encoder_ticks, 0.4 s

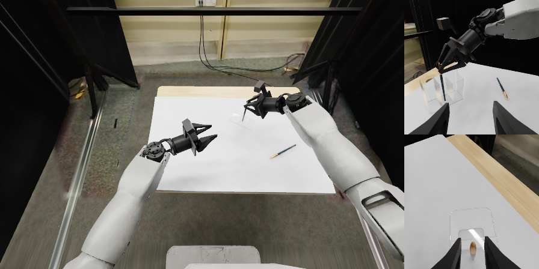R joints -25 -28 30 70 -13 -19 42, 711 -140 135, 47 68 -57, 82 -57 0, 24. L joints 0 21 -19 -93 19 -4 46, 534 26 200, 42 -91 -3, -91 -42 0, 44. Torso joints -275. Camera 160 62 819, 51 0 -86, 0 -100 0
1759,1734,2392,2842,1904,1829,2530,24,2044,2291,1827,993,2261,2007,2569,44,-275

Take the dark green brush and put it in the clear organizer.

1778,1705,2378,2894,1891,1807,2536,32,2044,2291,1827,993,2261,2007,2569,45,-275
